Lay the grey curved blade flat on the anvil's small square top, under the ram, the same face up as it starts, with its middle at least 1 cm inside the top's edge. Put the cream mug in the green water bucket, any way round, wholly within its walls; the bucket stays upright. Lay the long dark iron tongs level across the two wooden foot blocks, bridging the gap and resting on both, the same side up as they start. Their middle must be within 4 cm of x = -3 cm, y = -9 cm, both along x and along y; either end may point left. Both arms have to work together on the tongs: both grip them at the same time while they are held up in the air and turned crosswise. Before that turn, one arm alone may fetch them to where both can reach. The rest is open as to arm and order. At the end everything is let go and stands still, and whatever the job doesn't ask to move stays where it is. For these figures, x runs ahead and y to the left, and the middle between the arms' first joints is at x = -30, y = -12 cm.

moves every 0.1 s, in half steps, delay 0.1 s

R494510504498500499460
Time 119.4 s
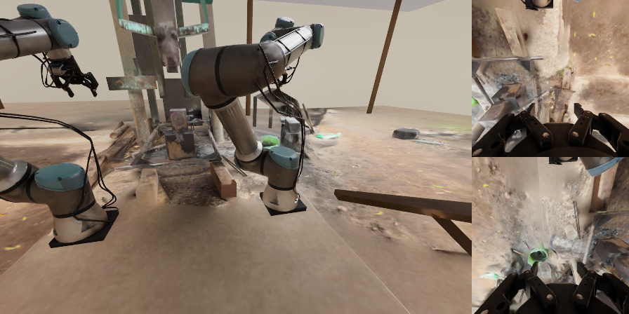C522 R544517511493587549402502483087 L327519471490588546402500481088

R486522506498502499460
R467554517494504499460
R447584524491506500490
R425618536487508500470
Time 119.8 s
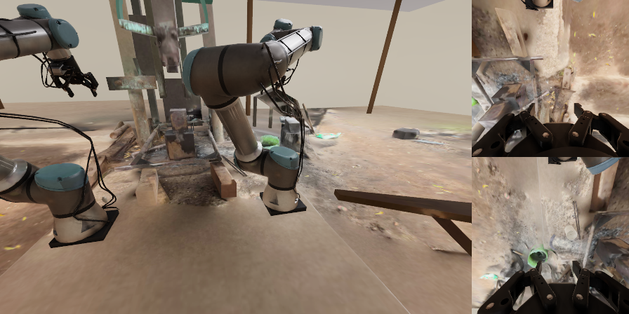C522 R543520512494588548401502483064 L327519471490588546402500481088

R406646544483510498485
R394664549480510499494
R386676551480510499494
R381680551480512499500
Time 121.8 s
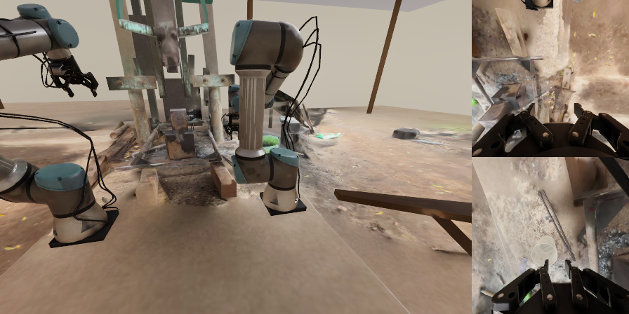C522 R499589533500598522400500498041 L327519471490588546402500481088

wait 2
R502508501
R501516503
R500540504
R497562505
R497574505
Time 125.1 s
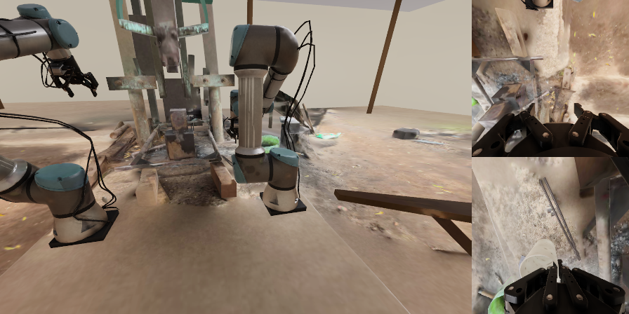C522 R502595541500597522400500498006 L327519471490588546402500481088

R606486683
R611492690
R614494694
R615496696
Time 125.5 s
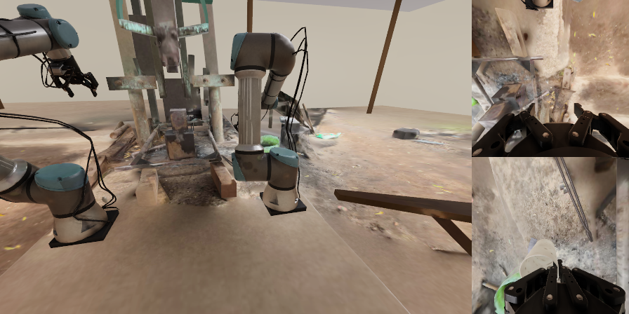C522 R514592562500597522400500498006 L327519471490588546402500481088

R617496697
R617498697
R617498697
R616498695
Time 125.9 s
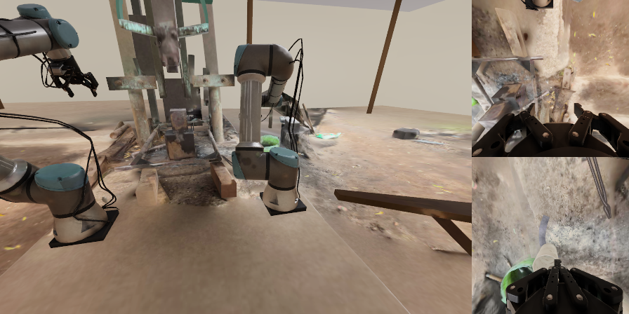C522 R528592585500597522400500498000 L327519471490588546402500481088

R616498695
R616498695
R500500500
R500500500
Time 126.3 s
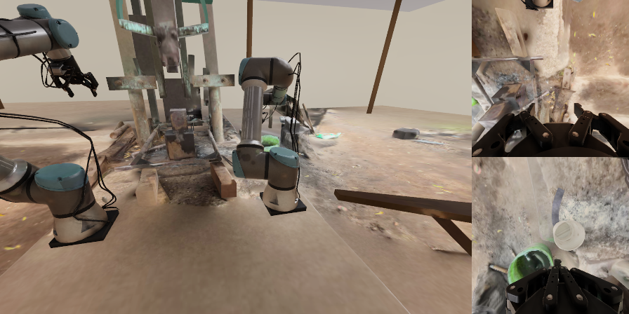C522 R542592608500597522400500499000 L327519471490588546402500481088

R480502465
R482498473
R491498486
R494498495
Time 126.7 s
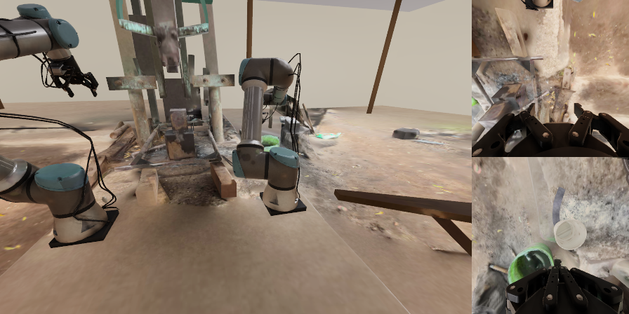C522 R541592607499598522400500498000 L327519471490588546402500481088

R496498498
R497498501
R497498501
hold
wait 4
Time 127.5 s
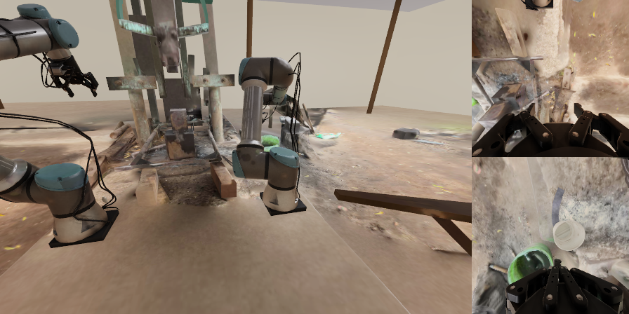C522 R541592606500597522400500498000 L327519471490588546402500481088

R501500494500500500540
R500500487500500500540
R501500467500500500540
R502500447500500500540
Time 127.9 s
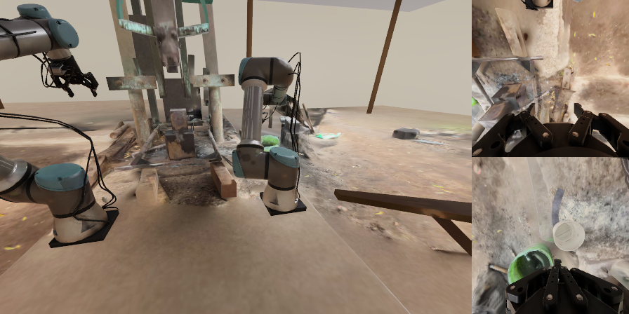C522 R540592605500597523400500498008 L327519471490588546402500481088

R504500430500500500527
R505500420500500500512
R504500421
R504500426
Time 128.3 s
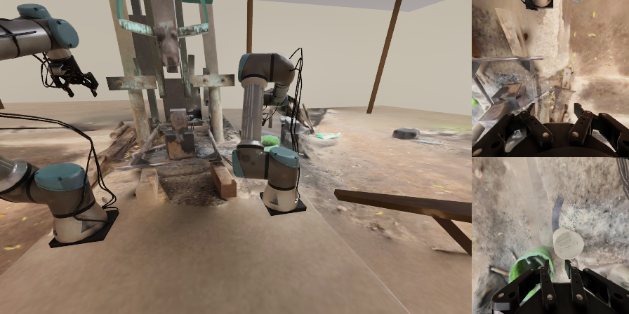C522 R541592598500597523400500498041 L327519471490588546402500481088

R502500443
R502500456
R501500471
R502500483
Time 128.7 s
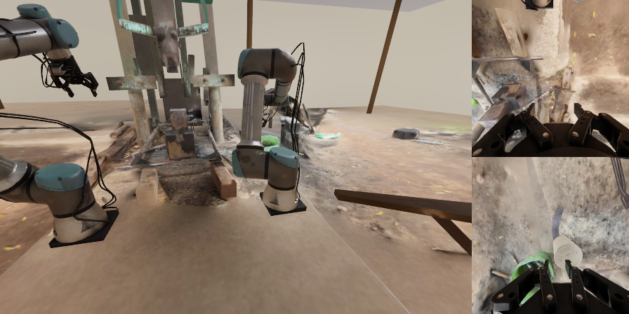C522 R541591591500597523400500498042 L327519471490588546402500481088

R502500492
R502502496
hold
hold
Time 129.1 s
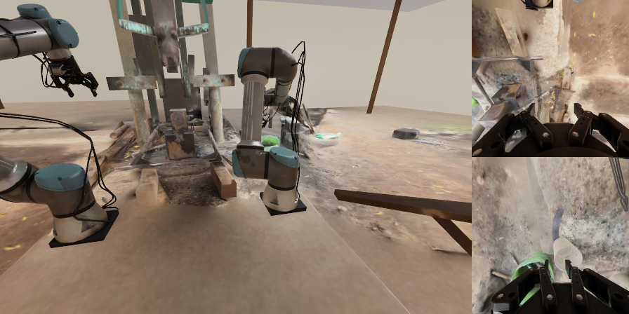C522 R541591589500597523400500498042 L327519471490588546402500481088

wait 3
R501506503
R502512505
R504528513
R506542519
R506554519
R505562516
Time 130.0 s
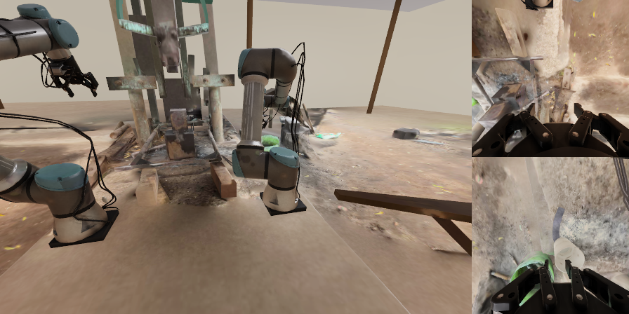C522 R541594590500597522400500498042 L327519471490588546402500481088

R503562511
R502562505
R501554503
R500546500
